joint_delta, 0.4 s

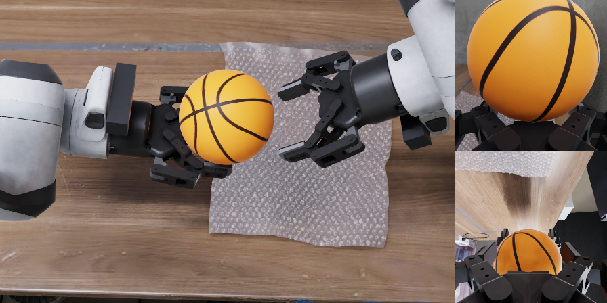R joints 5 -5 -7 -142 62 114 5, 444 -87 237, 0 81 -58, -100 1 2, 85. L joints 4 17 -8 -137 -87 101 107, 446 -14 190, -2 -99 -16, -100 2 2, 85. Camera 20 -20 883, 51 1 -86, 2 -100 0

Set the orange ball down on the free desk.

R486540478482566437397500 L457329497435577647366500
